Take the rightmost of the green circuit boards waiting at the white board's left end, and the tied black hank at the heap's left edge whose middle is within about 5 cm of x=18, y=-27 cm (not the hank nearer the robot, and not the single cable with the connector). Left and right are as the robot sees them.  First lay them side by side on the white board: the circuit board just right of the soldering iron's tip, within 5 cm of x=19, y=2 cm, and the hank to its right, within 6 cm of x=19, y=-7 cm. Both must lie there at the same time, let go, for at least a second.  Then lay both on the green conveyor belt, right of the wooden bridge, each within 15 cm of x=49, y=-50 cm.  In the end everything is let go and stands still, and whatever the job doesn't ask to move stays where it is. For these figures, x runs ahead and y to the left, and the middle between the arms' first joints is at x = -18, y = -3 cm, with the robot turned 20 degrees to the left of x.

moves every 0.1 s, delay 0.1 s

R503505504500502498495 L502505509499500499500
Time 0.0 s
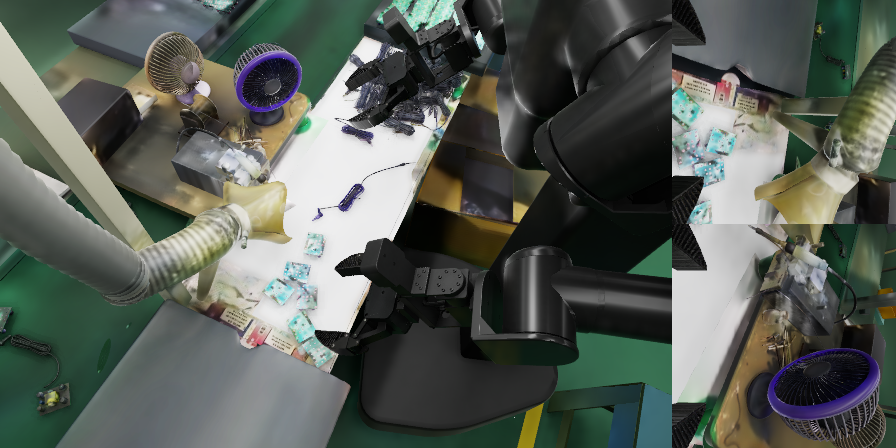C557 R500667430418557493493502600106e631598438 L491672323423559522526498597105e616600293

R506511509499505495495 L503510518499500497500
R509517515499508492490e496503510 L504513526499499496494e488510491
R509518518499510491491e495504514 L504513528499499496494e485512487
R509519518500509491487 L505514532499501496491
R510519519499509491491 L504514531499500496494
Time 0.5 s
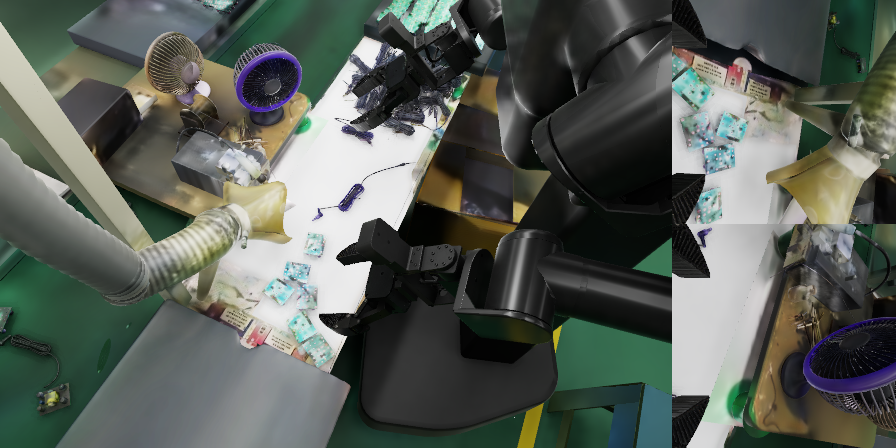C557 R505677437427569503507503600094e630599440 L493678334426565519524500597100e612605292

R510520519499510491488e493509504 L502514531500499496493e485518503
R510521521499510491491e491509509 L501514531500498496495e482518501
R510521520499509491487 L501514530499499497493
R510521521500510491491 L501514531499499497494
R510520519499510491488e488513503 L500514530499498496492
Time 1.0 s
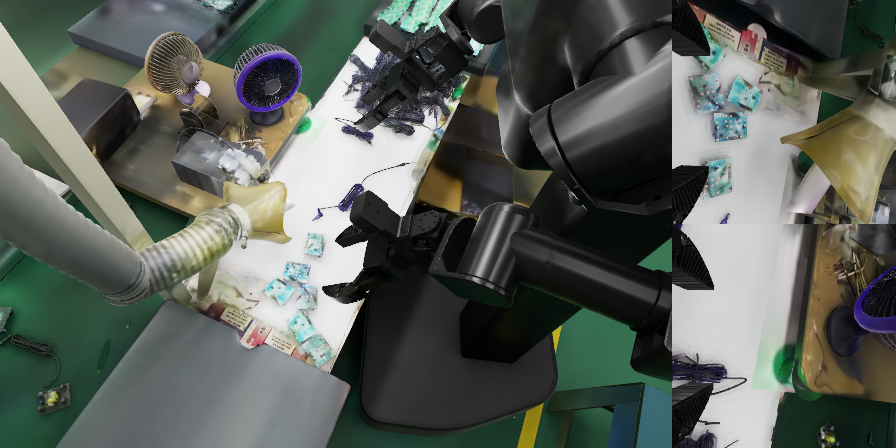C557 R512688446442580513526503597077e626604440 L495686348431571515521500598091e605613297

R510520519499510491491e487512509 L499513530500498497494e480518510
R507516518500507493491 L498514530500497497493e477518506
R504511512500505495494 L497514528499498497495
R502506508500503497500e495502511 L497507520
R499502503e498497517 L498506516500499499495e486509502
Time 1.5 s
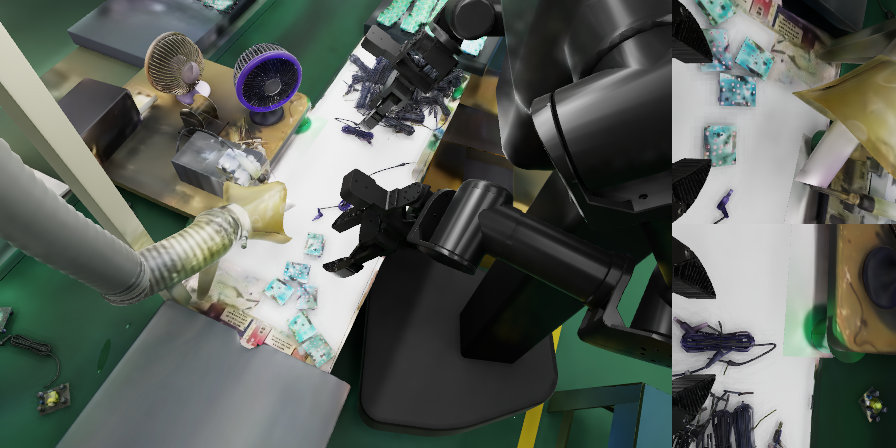C557 R516695452454587518538501593065e622609440 L494692361434574511516500599082e598620304

R499500502 L498508514500498499495e483510499
L497508516500499499500
L498506512
Re500495513 L499503508e488506495
Re500494516 L499502505500499500500e485506491
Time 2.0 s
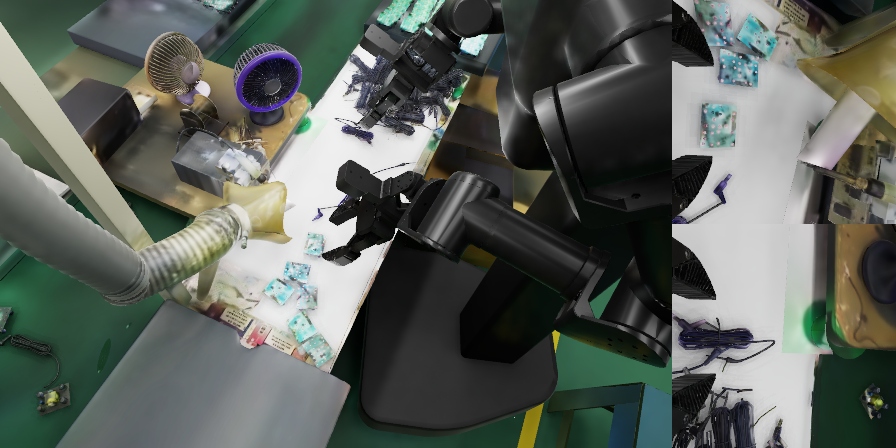C557 R515695453454587518538501593065e621608445 L494695367435576509513500599078e592624306

R502501500 L498503506
R501501499 L499503509500500499500
L499504507e486506497
L498503508500499499500e484506494
Re499495512 L498503506
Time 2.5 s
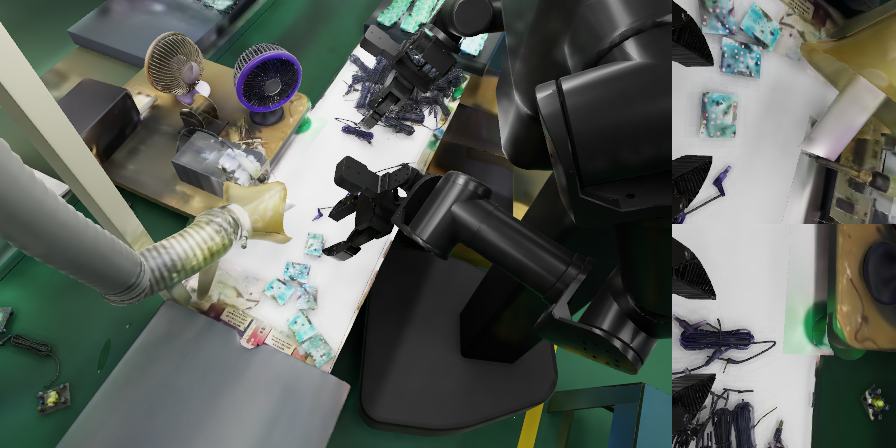C557 R515695453454587518537500593065e621607448 L493697369436577507512500599078e587626304

Re500496511 L499501505
hold
hold
hold
hold
hold
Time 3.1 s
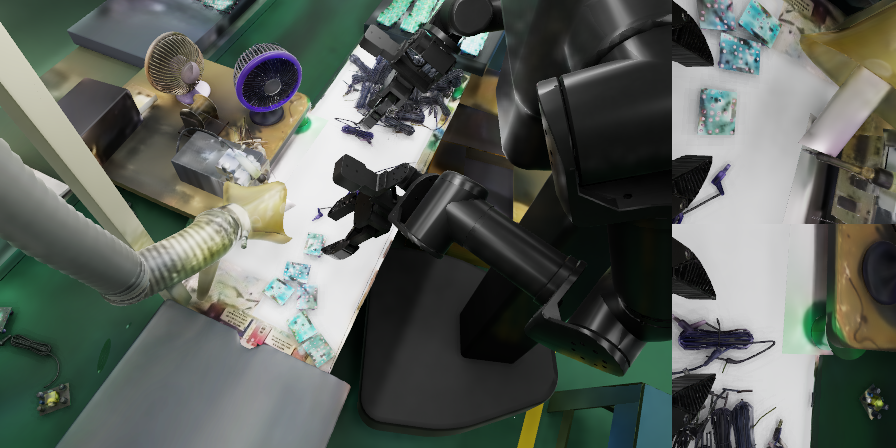C557 R515695453454587518537500593065e620607450 L493698371436577508512500599078e585627304

hold
hold
hold
R498511502500499500490 L496507501500502500490
R495521505500497500490 L491513502500504500490
R493525506500497500487 L488517502500504500488
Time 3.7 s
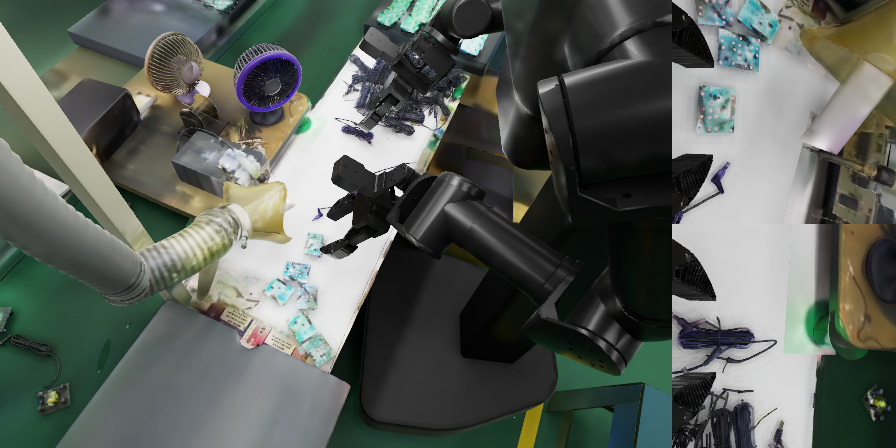C557 R515699454454587517536500593058e619608451 L491700372437577510515500599071e582627303

R491525506500498501492 L487518501500504500492e475506490
R492523503500499500495 L487517500499502500495e474506490
R492519502 L486514499
R493509501 L490512502
R496502500 L491512502
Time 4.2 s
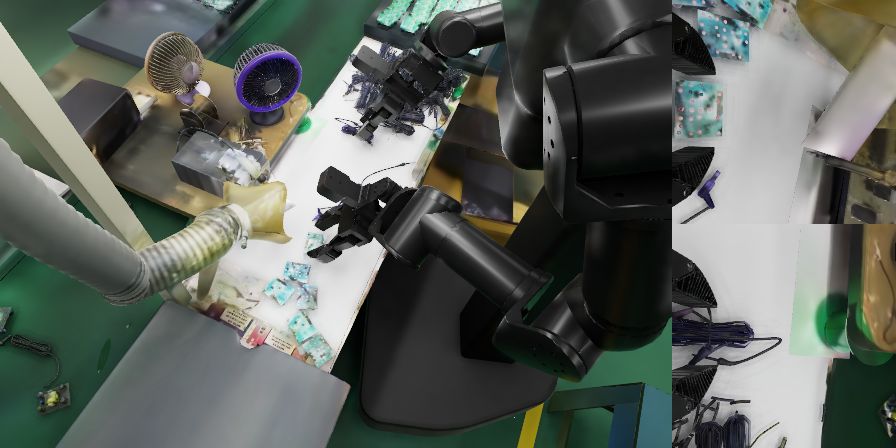C557 R512709456454587517534500594051e614611452 L485708372437577511518500598064e574630302

R498500500500500501460 L494506501500501500475e489502497
R498500500500500501460 L497502500500500501475e492501495
R499500499500500500470 L499500499500500501482
R499500499500500500486 L502501499500501500488
R499500499500500500486 L501501498500501499488
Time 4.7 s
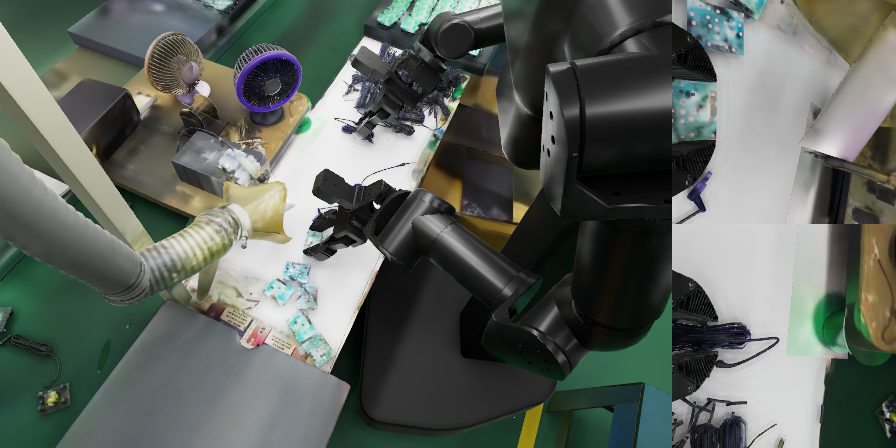C557 R511709456453587517534500594026e614612452 L484709373436576512518500598052e571630302

R500500499500500500486 L501501498500500499488
R502489497 L505492500
R503478494 L510483502
R503473496 L512479505
R503475498 L512481505
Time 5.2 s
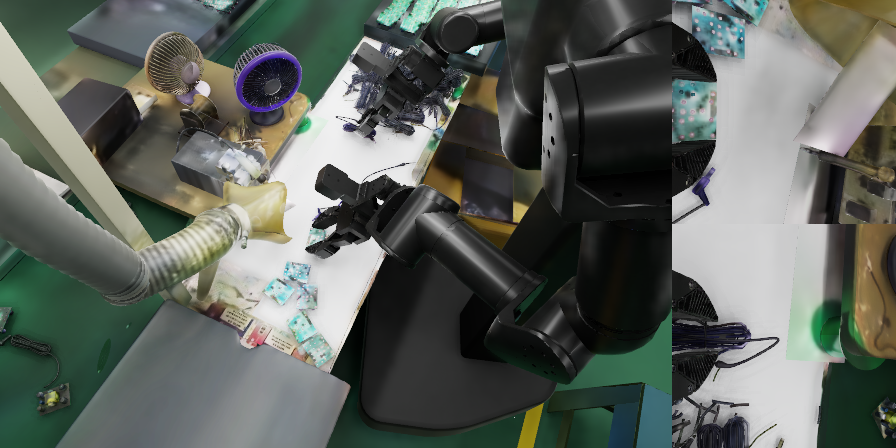C557 R512703453453587516534500594026e616610452 L486704373437577511518500598052e572630301

R502486500 L508489504e499499493
R500495502 L504496502e495500494
R500499502
R500499502
R500499502
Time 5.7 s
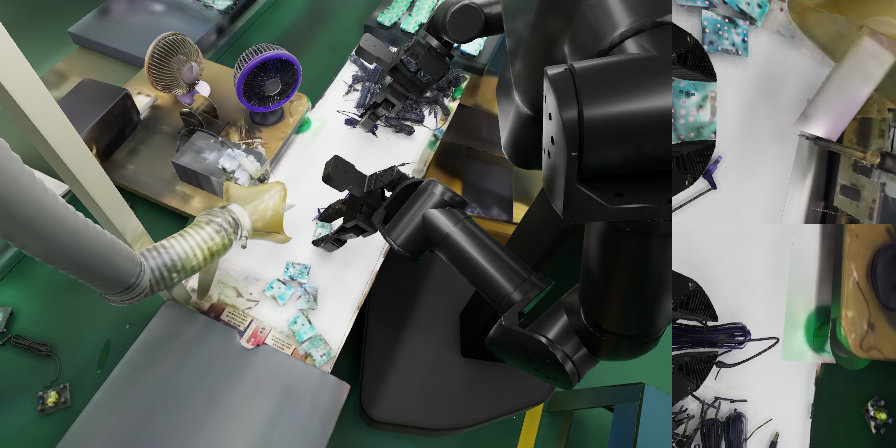C557 R513700453453587517534500594026e617609452 L489701374437577512518500598052e573629299

R500499502
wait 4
L500501510
L501501520500501500490
L502501529500502500490
L502501531
